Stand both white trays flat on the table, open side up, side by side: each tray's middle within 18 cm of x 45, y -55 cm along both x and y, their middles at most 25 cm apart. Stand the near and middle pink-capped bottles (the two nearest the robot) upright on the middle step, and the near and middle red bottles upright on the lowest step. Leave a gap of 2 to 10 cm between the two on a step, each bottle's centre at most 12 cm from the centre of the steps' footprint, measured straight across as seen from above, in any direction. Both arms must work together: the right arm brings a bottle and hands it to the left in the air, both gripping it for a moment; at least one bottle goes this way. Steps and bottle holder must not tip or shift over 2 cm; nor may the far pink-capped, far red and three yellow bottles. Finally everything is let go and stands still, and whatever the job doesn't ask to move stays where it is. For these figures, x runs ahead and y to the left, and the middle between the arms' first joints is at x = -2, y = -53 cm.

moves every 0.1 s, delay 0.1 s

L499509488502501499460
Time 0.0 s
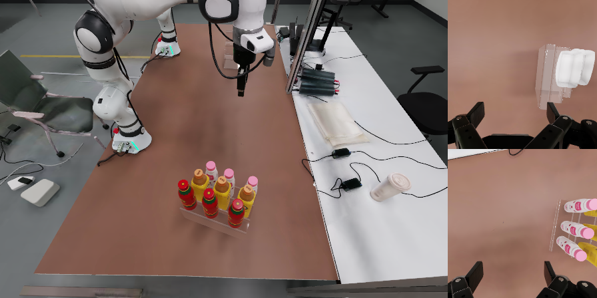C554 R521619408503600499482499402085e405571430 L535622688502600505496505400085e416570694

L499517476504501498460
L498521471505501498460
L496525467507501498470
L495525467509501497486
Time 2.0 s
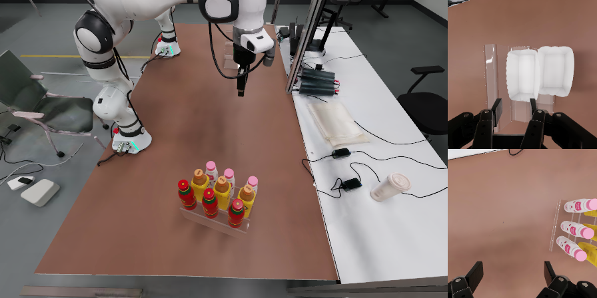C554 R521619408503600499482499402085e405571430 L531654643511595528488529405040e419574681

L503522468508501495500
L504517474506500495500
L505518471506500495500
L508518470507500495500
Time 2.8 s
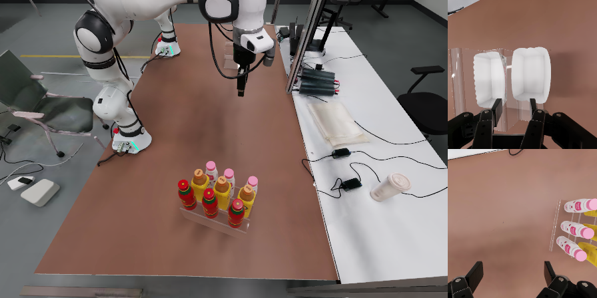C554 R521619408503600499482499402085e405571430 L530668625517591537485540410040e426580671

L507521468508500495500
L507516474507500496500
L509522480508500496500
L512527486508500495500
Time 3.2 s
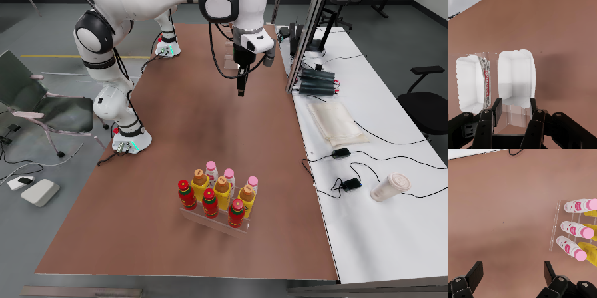C554 R521619408503600499482499402085e405571430 L529676616520589542484545412040e429586665

L513530490508500495500
L512526492508499495500
L513522497506499495500
L514516502505499495500
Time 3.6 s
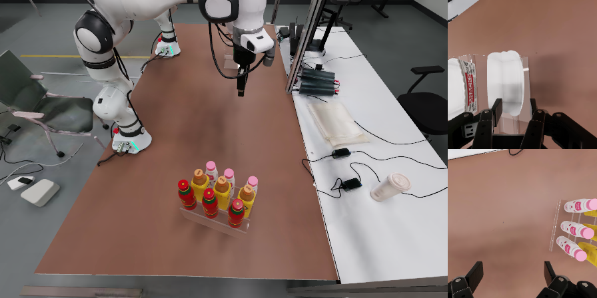C554 R521619408503600499482499402085e405571430 L530686612522586547484551415040e433591661

L515511506505499495500
L515507507504500495500
L514505505503500495500
L513505503503500495500
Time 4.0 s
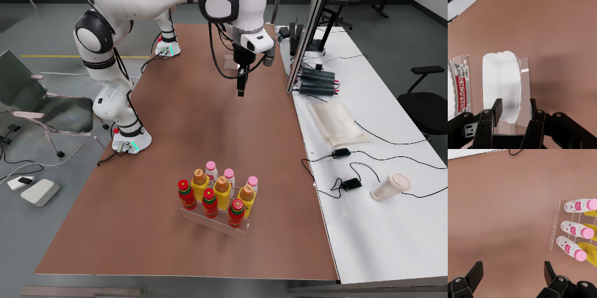C554 R521619408503600499482499402085e405571430 L532691614523584550484553417040e435594659

L511505503503500496500
L511505503502500496500
L511505503502500495500
L511503502502500495500
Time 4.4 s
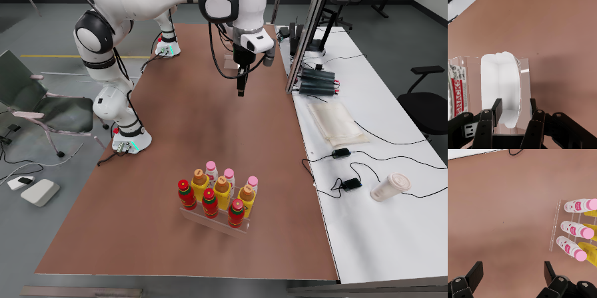C554 R521619408503600499482499402085e405571430 L533694615523583551484555418040e436596659

L510501502502500495500
L508499501502500496500
L508497501502500496500
L508496501502500496500
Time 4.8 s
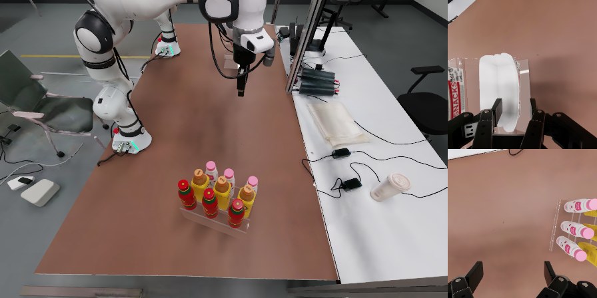C554 R521619408503600499482499402085e405571430 L533695615523583551484555418040e436596658

L508496501502500496500
L508496501502500496500
L506497500501499496500
L504498498
L503500498
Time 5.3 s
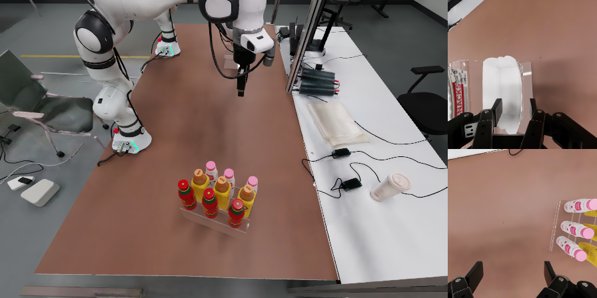C554 R521619408503600499482499402085e405571430 L535694616526581552485557419040e436596658

L502500499
L503500500
L503501500
L502501500
L502501499
L502501499
L502500499
L502500499
L502500499
L502500499
L504509503
L505517507
